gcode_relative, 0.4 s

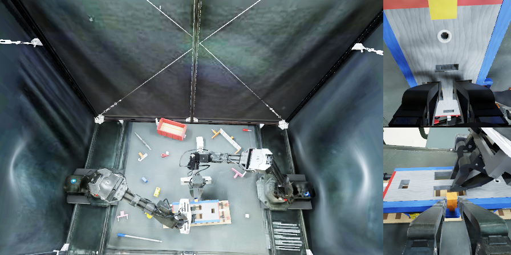R -65 -31 113, -87 -5 -49, -7 100 3, 15. L -125 -24 75, 26 -40 -88, 96 5 26, 15. Camera -229 15 1235, 45 -1 -89, 2 -100 2

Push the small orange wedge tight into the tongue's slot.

T1 G91 G1 X7.5 Y0.3 Z0.9 A0.0 B-0.2 C0.1 S28.2
T2 G91 G1 X-0.7 Y-0.8 Z0.6 A0.0 B0.1 C-0.4 S0.0
